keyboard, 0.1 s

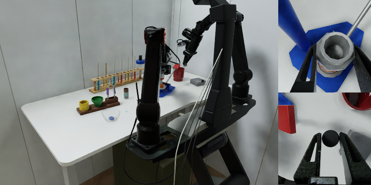R 303 347 1336, -29 93 22, 64 2 77, 23. L 130 367 1181, 8 51 86, 100 1 -10, 42. Camera 501, 0 39 92, 100 0 0

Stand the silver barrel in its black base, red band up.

R> a3 f1 w14 k1 e1 l1 x7 L> d1 r5 x12
